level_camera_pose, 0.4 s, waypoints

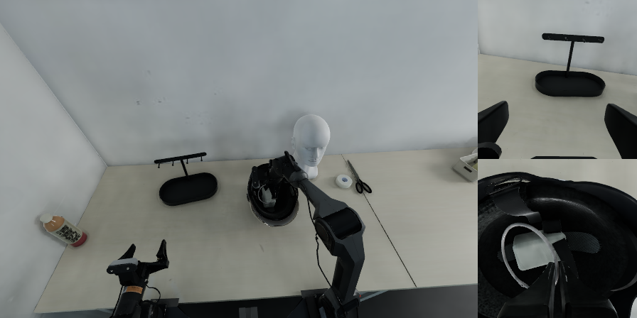R 117 722 523, -10 94 31, 1 -32 95, 5. L -318 694 250, -8 22 97, 99 -9 10, 98. Camera 885, -1 73 68, 100 2 0
R529681381490594531501468595005 L420674312492522597599491510098

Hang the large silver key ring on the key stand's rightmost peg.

R520660384473580554531454583000
